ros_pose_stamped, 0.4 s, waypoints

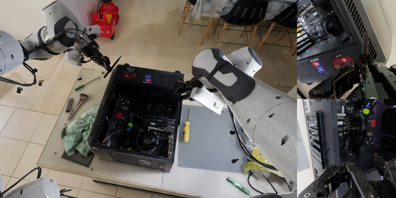R 515 -99 261, 0 57 -82, 0 82 57, 37. L 615 234 250, 0 -46 -89, 43 80 -42, 8. Camera 56 -62 966, 51 10 -85, 19 -98 0
right_pose: {position: {x: 0.5152, y: -0.0994, z: 0.2608}, orientation: {x: 0.002, y: 0.955, z: 0.298, w: 0.002}}
right_gripper: {position: 0.0371}
left_pose: {position: {x: 0.6145, y: 0.2344, z: 0.2503}, orientation: {x: 0.216, y: 0.947, z: -0.232, w: 0.050}}
left_gripper: {position: 0.0083}

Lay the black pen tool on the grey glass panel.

right_pose: {position: {x: 0.5509, y: -0.0263, z: 0.2752}, orientation: {x: 0.002, y: 0.926, z: 0.377, w: -0.002}}
right_gripper: {position: 0.0360}
left_pose: {position: {x: 0.5733, y: 0.1433, z: 0.2599}, orientation: {x: 0.095, y: 0.932, z: -0.349, w: 0.034}}
left_gripper: {position: 0.0000}
